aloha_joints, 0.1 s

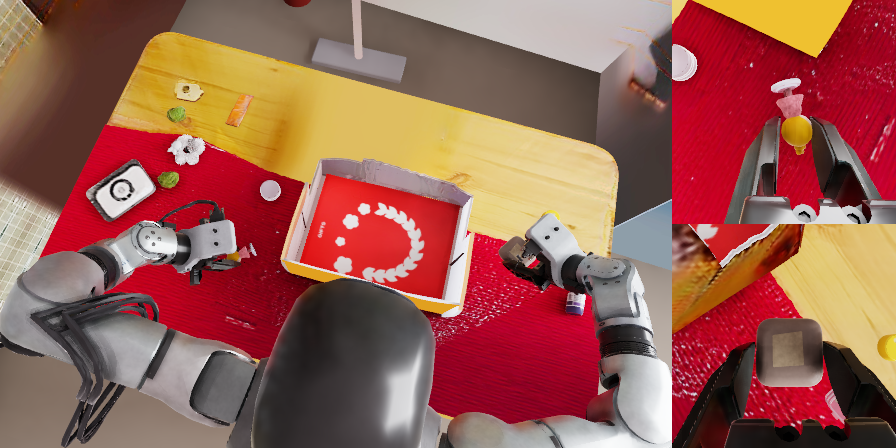R joints -57 -70 55 24 44 14 54, 323 -224 55, 30 49 -81, 84 -55 -2, 52. L joints -9 117 -55 -10 -59 -26 -33, 170 242 59, 25 -53 -81, -90 -44 0, 22. Camera 57 20 787, 29 10 -95, 30 -95 -1
[-0.153, 2.036, -0.966, -0.182, -1.021, -0.456, -0.575, 0.27, -0.995, -1.227, 0.959, 0.424, 0.768, 0.241, 0.943, 0.63]

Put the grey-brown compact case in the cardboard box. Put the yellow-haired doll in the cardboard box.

[-0.152, 2.037, -0.967, -0.182, -1.024, -0.457, -0.575, 0.00, -1.001, -1.227, 0.951, 0.433, 0.768, 0.234, 0.951, 0.13]
